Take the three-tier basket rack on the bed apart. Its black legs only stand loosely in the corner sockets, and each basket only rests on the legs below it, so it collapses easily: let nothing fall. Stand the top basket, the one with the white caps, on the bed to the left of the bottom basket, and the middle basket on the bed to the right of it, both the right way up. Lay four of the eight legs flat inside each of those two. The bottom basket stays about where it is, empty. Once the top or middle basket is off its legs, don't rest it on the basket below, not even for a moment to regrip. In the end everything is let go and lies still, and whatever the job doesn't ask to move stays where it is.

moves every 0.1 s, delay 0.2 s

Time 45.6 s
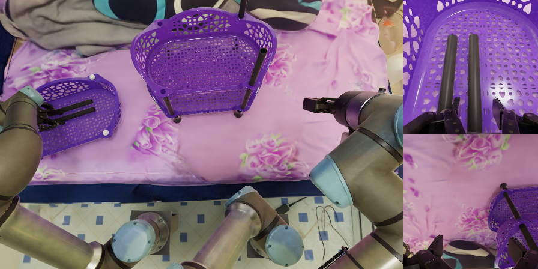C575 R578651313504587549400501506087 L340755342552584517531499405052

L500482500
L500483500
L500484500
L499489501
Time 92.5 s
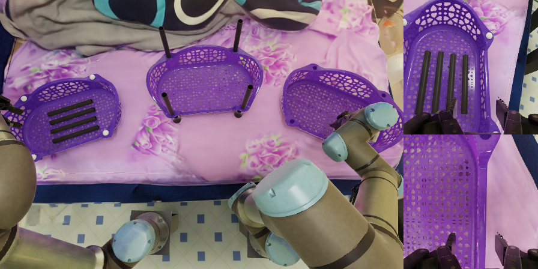C575 R623738316506599512455514412056 L335705323545589493530478407057

R500482500
R500483500
R501489501
R501496501
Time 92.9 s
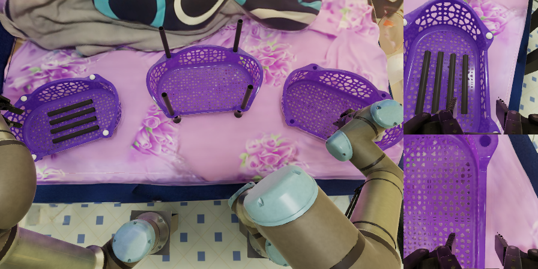C575 R623732316506599513455514412056 L335705323545589493530478407057

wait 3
R496500502500500501500
R484501508502499505500
R465501517505498510500
R447499525509497515500
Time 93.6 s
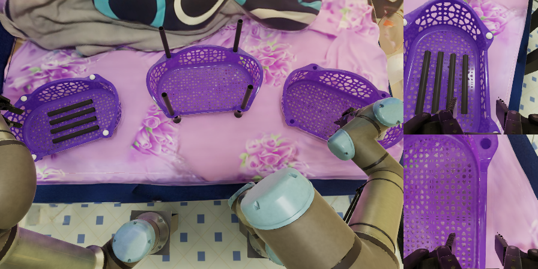C575 R623730316505599513455514412056 L335705323545589493530478407057

R432495530511498520500
R422490532512498524500
R415484532512498527500
R411477530511499528500
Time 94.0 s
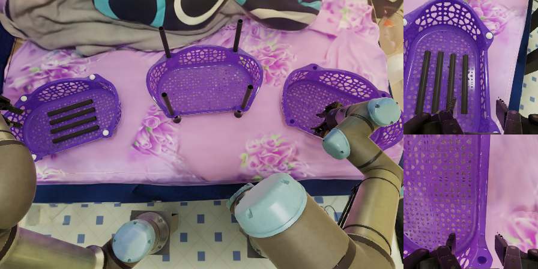C575 R603730325485596524455514412056 L335705323545589493530478407057

R412471527510500529500
R417466523509501529500
R426464519509501527500
R437464515507501524500
